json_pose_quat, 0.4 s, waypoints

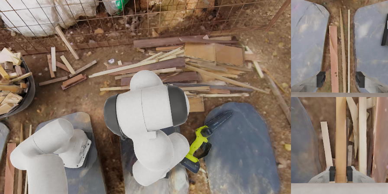R 336 -195 87, 12 -11 -99, 98 15 11, 21. L -260 574 221, 0 0 -100, 18 -98 0, 59. Camera 80 -170 1098, 22 3 -97, 12 -99 0
{"right": {"position": [0.336, -0.195, 0.087], "rotation": [0.084, 0.651, 0.755, -0.002], "gripper": 0.021}, "left": {"position": [-0.260, 0.574, 0.221], "rotation": [0.000, 0.996, 0.091, 0.000], "gripper": 0.059}}

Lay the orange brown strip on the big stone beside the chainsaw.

{"right": {"position": [0.327, -0.348, 0.128], "rotation": [0.063, 0.711, 0.701, -0.005], "gripper": 0.000}, "left": {"position": [-0.114, 0.544, 0.264], "rotation": [0.000, 1.000, -0.004, -0.001], "gripper": 0.078}}
